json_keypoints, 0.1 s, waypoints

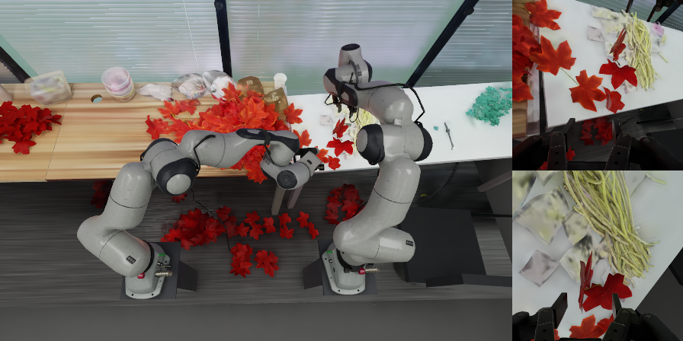R 656 -487 160, -21 -21 -95, -67 -68 30, 60. L 385 -305 151, 51 -47 -72, -19 -88 44, 51. Camera -175 -14 1323, 41 -3 -91, -2 -100 2
{"right": {"points": [681.6, -461.3, 274.6, 682.6, -459.6, 148.1, 629.4, -514.0, 172.2]}, "left": {"points": [323.7, -248.6, 237.1, 377.9, -336.6, 166.5, 391.4, -274.2, 135.0]}}

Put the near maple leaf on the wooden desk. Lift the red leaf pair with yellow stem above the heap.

{"right": {"points": [700.0, -461.4, 271.1, 698.6, -462.7, 144.6, 643.6, -514.3, 171.0]}, "left": {"points": [335.5, -281.4, 209.8, 391.0, -371.6, 143.0, 405.1, -309.6, 109.5]}}
